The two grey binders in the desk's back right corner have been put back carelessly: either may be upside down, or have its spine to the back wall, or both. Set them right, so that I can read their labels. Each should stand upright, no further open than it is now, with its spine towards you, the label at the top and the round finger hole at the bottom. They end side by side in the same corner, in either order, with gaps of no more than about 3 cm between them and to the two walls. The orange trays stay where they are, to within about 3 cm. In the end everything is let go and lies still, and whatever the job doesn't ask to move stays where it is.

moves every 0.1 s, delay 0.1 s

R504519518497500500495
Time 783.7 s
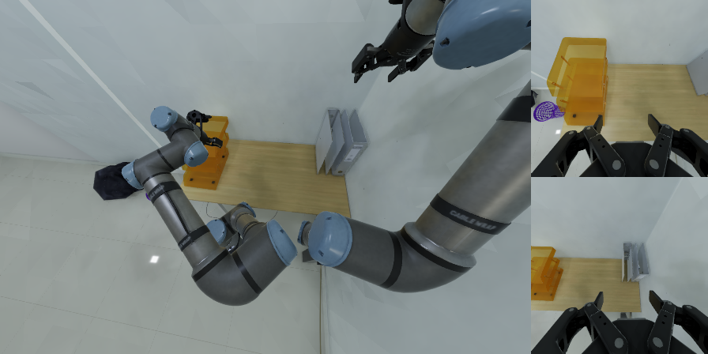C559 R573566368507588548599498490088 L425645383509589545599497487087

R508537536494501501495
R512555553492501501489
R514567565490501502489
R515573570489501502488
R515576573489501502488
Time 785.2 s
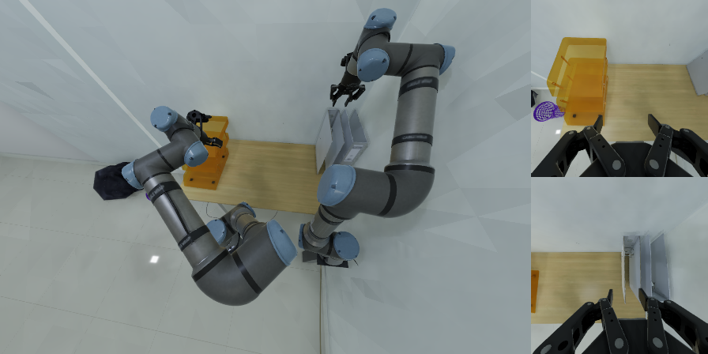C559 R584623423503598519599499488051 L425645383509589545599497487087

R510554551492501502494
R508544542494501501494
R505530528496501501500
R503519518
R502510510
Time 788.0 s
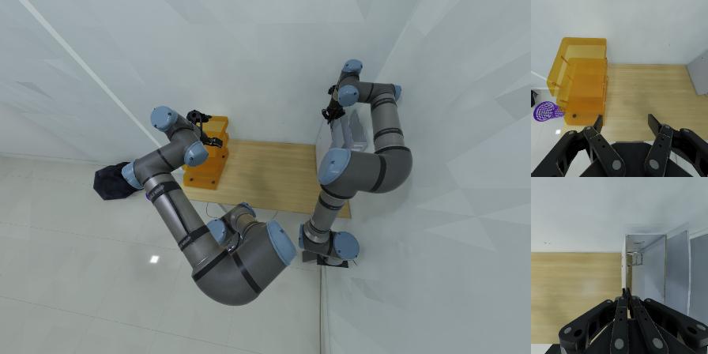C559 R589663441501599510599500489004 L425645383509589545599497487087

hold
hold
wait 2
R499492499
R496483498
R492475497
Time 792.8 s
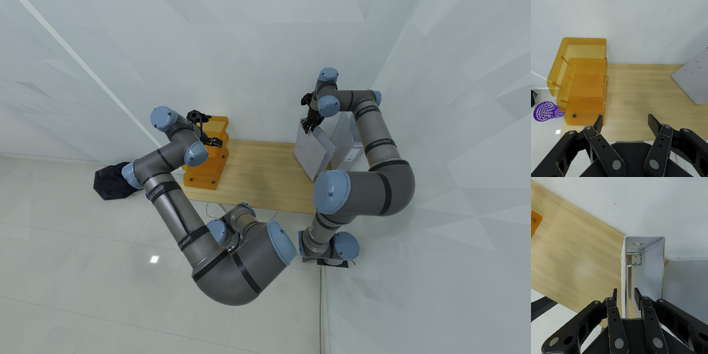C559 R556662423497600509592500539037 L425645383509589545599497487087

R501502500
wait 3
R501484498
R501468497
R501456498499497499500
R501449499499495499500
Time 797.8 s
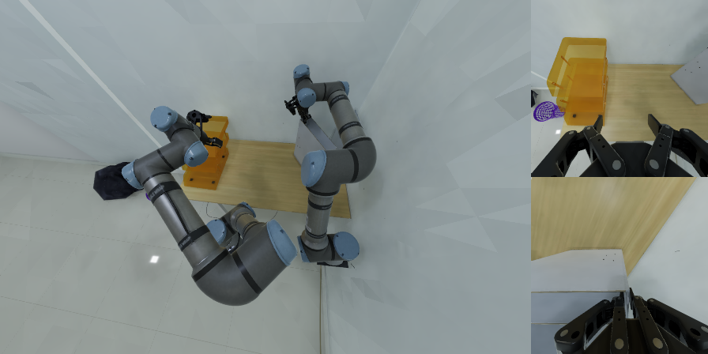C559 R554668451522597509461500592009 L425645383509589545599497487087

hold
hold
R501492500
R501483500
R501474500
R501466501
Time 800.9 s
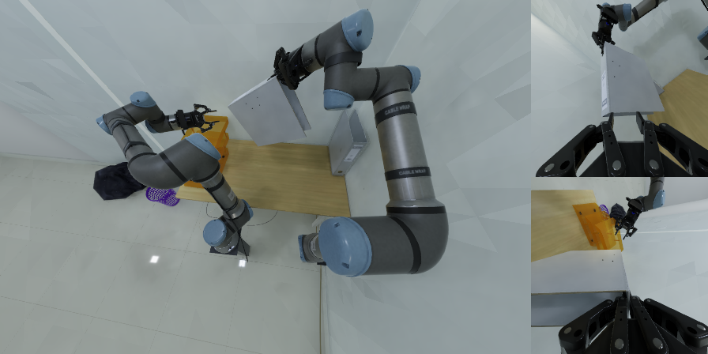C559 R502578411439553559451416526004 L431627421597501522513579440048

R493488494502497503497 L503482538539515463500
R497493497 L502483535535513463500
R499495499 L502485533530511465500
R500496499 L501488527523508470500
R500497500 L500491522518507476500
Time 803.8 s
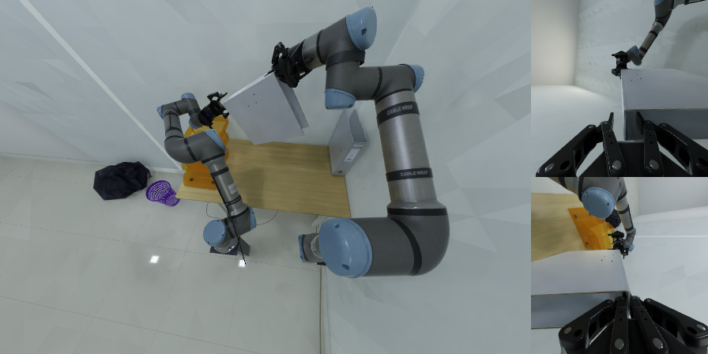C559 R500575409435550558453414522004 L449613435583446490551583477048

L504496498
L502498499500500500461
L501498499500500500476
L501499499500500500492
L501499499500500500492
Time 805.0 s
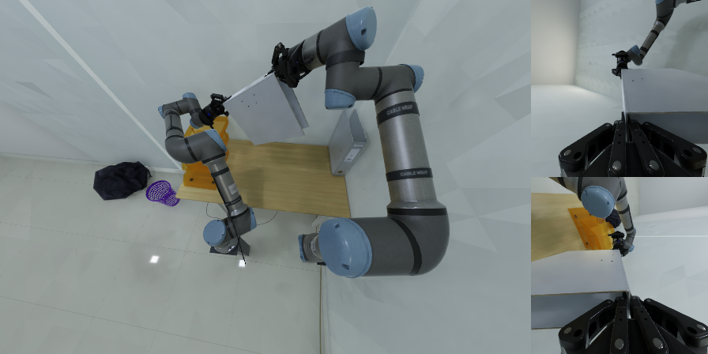C559 R500575409435550558453414522004 L450612435583445490551583477004

R500499499500500500540 L500499499
R512491489500500500538
R523482478500500500524
R537473469502503500512
R546466463503506500511
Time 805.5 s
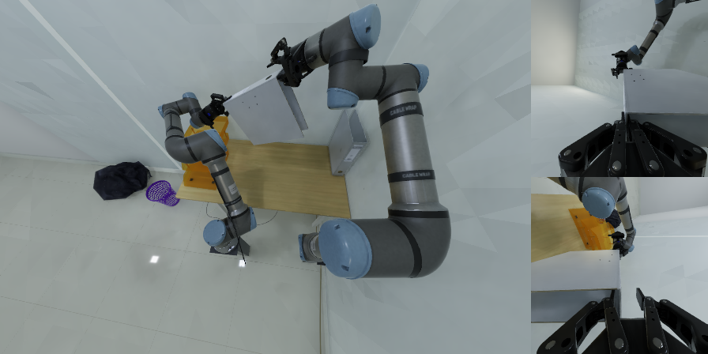C559 R502573407435550558454414522050 L450612434583446490551583477004

R559461462509516498500 L519498494505502509496
R569458463513524496500 L538497487509504518496
R578457464517533493493 L557496481514506527496
R585455465519538491493 L570496477517507532496
R588454465520542489490 L575496476520508535496
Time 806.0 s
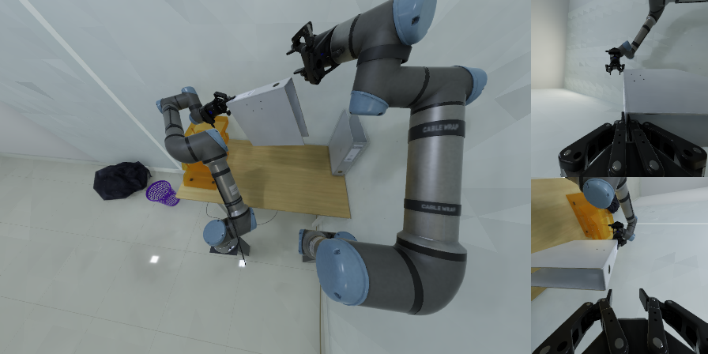C559 R520561397449545573455413522056 L457611432589457484540590481004

R591453465520544487490 L578496475521508536496
R585456467518541487494 L579495475522508536496
R578459469516538487495 L579495475523508535496
R563466474513530489500 L579497476524508534496
R551472478510525490500 L579498476524509533496
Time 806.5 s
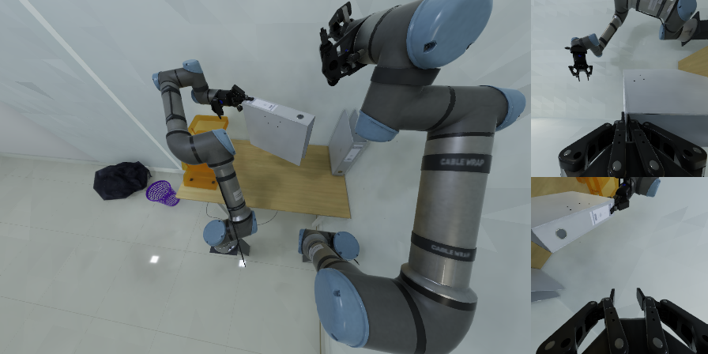C559 R546548388490532594453415524045 L481610424595497470503600499004

R534482485506517493500 L579502476525511532496
R521489490504510496500 L579505476525512531496
R511494494502506498500 L578509476526514529496
R505497497 L578512476526515528496
R502499498 L577517476527517526496
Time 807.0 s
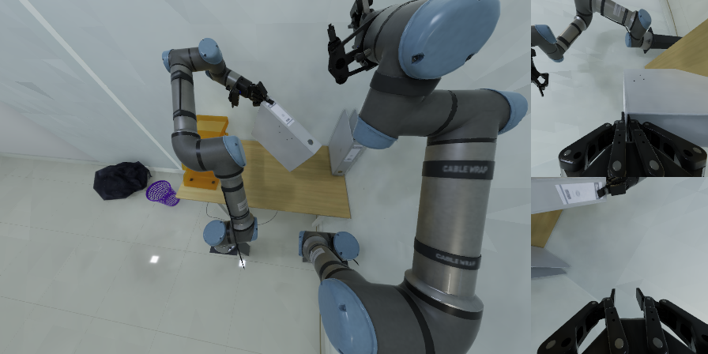C559 R556543383509526596452416527044 L504612416585537463471592526004

L577521476527519525496
L577526476527520523496
L578530476528522521496
L578534476528524519496
L578537476528526517496
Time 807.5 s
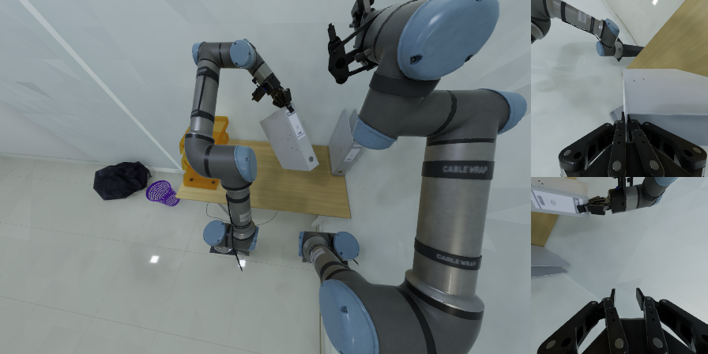C559 R557542383510525596452416527044 L527619409564567462458571556004

L578542476528527515496
L578546477529528513496
L578547477529529511496
L578549477530530510496
L578550477530530508496
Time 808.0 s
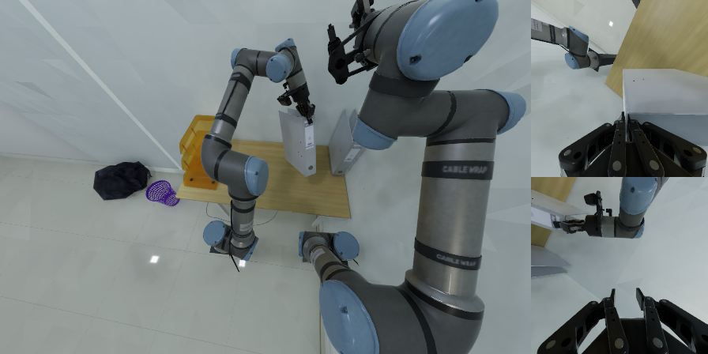C559 R557542383510525596452416527044 L550631402541586470468544584004

L578550476530531506496
L579550476530531504496
L579550476530531502496
L574547481527527501496
L569545485523523499496
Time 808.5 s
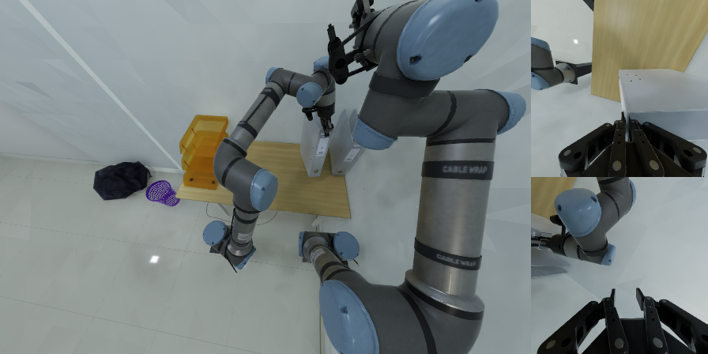C559 R557543383510526596452416527044 L572646395528595488495514599004

L559540494516516499496
L550536502510510499496
L544533508506506499496
L539531512503503500496
L530522510
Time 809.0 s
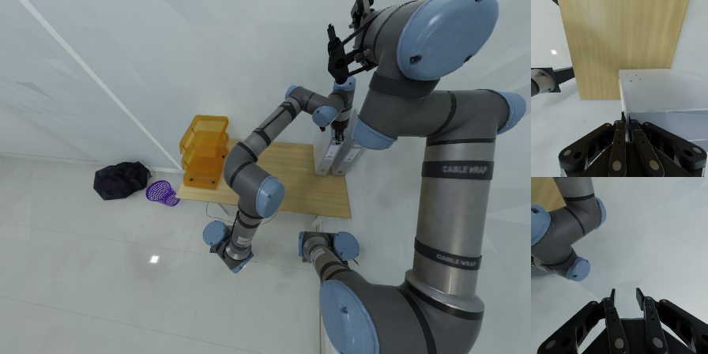C559 R557543383510526596452416527044 L589658394527596499511498599004

L521515507
L513509504
L508504502
L505502501
L503501501
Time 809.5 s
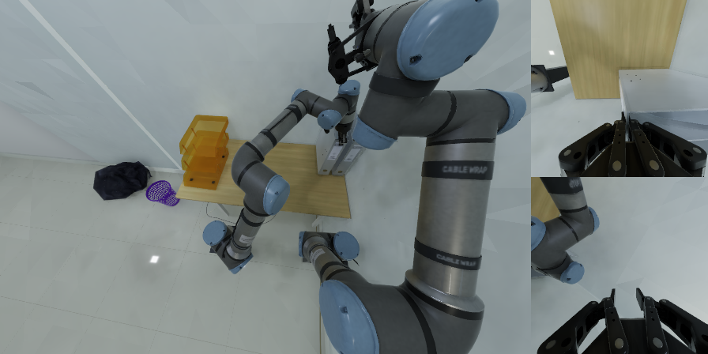C559 R557543383510526596452416527044 L595662396527596500512497599004

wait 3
L504503499501501499496
L507507498
L508510497501502498496
L508512497
L506512497
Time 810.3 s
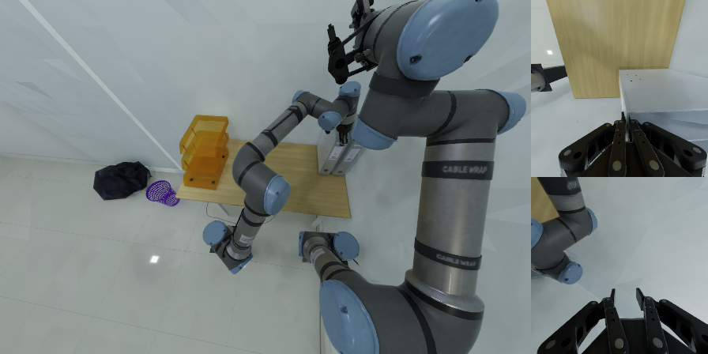C559 R557543383510526596452416527044 L597663396528596501513496599004

L504511498
L502508498
L501505499
L501503499500500500533
L500501499500500500533
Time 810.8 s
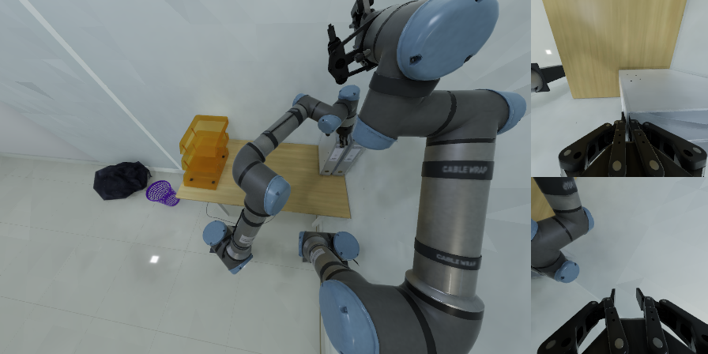C559 R557543383510526596452416527044 L598666396529596501514495599004

L500501499500500500533
L500501499500500500533
L499501498500500501526
L499501498500500501510
L499501498
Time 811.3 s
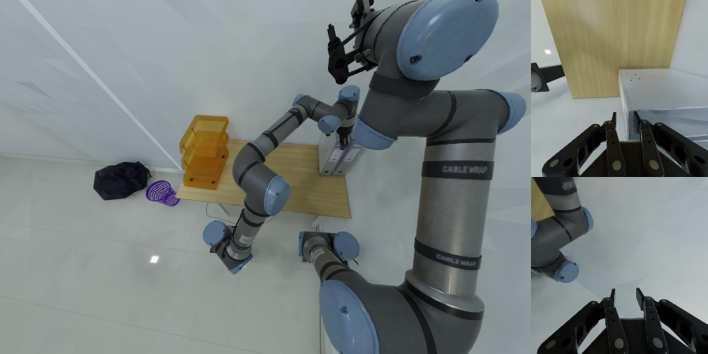C559 R557543383510525596452416527044 L598666396529596501514495599037

hold
hold
hold
L495485499
L490469500
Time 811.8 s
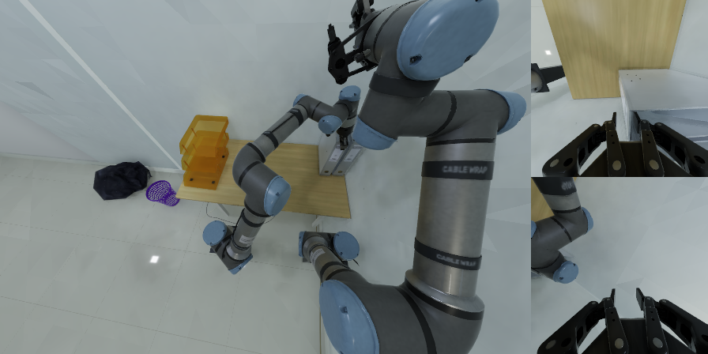C559 R557543383510525596452416527044 L598666395528596501514495599037

L485455498
L481446496
L477445487
L474448480
L471452471
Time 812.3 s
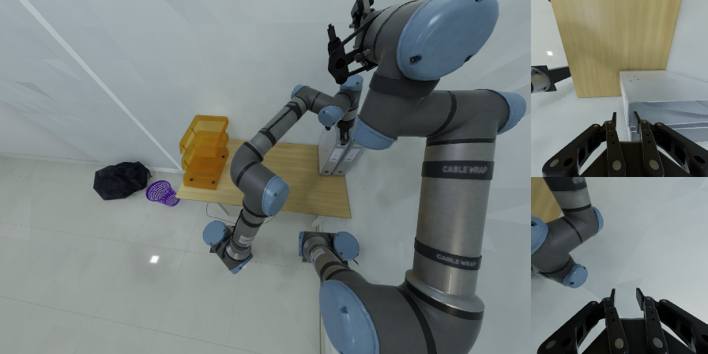C559 R557542383510525596452416527044 L594654394528596501514495599037

L468456465
L469462463
L471467464
L476473469
L481479475
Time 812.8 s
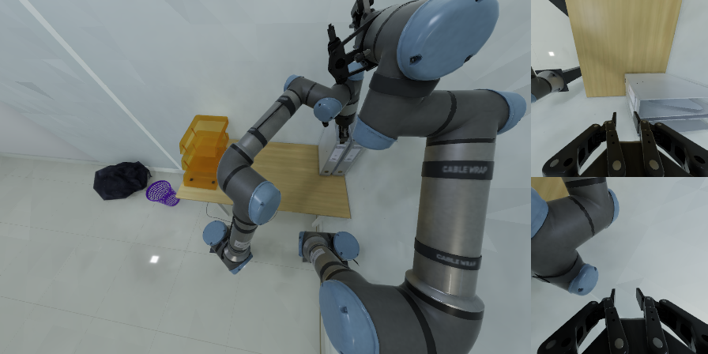C559 R557542383510525596452416527044 L585642384528596501514495599037

L487486483
L492491489
L495495494
L497497497
L499499499
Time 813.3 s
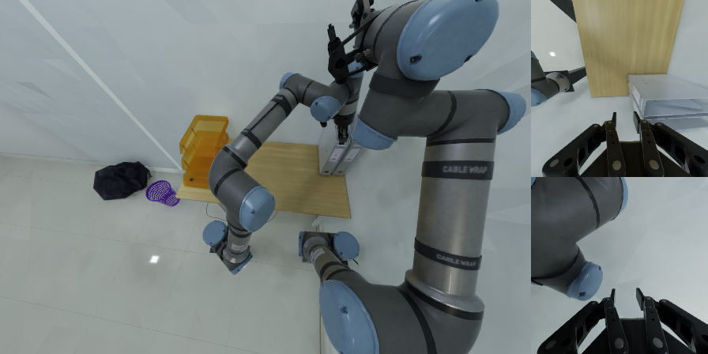C559 R557542383510525596452416527044 L581637379528596501514495599037

hold
hold
hold
hold
hold
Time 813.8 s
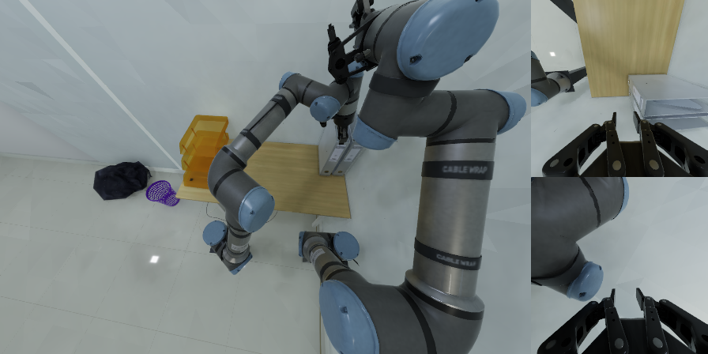C559 R557542383510525596452416527044 L581637379528596501514495599037

hold
hold
hold
hold
hold
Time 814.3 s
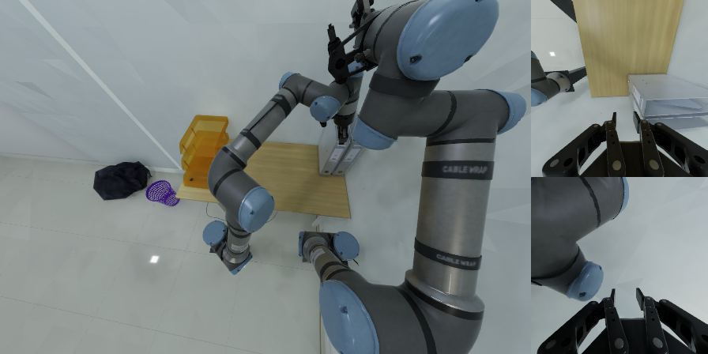C559 R557542383510525596452416527044 L581637379528596501514495599037

hold
hold
hold
hold
hold
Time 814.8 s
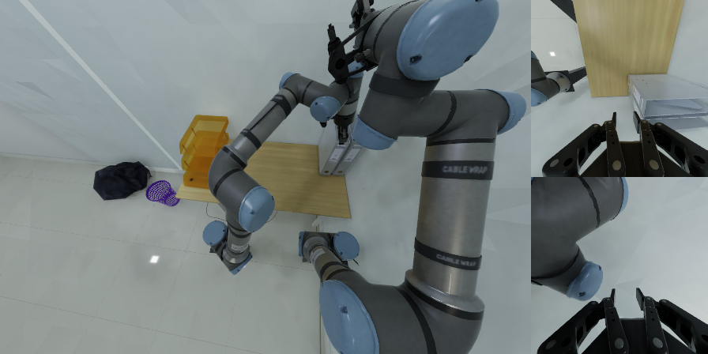C559 R557542383510525596452416527044 L581637379528596501514495599037

done
